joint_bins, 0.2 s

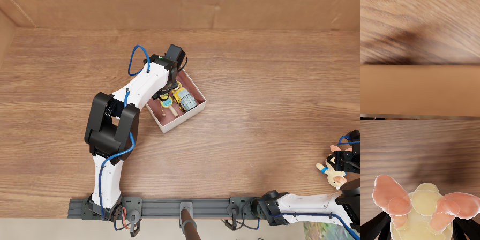R joints -66 103 66 -50 -9 -62, 155 -539 52, 16 0 -99, -7 -100 -1, 62. L joints -25 128 98 -52 -15 -55, 439 101 38, 24 18 -95, 53 -85 -2, 61. Camera 63 35 791, 31 -2 -95, 0 -100 2

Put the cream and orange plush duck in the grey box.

128 124 137 120 128 128 133 128 128 128 128 128 128 167
